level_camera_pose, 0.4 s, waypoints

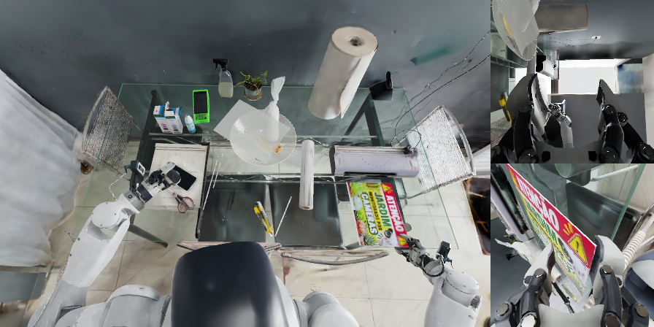R 636 1034 166, -13 66 74, -3 74 -67, 43. L -243 766 360, 71 2 71, 1 -100 1, 64. Camera 1069, 0 90 45, 100 0 0
R659759292487566574497574433043 L439691340571502571501400501064

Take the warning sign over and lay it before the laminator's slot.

R659758288486577562497562422050 L439691340571502571501400501065
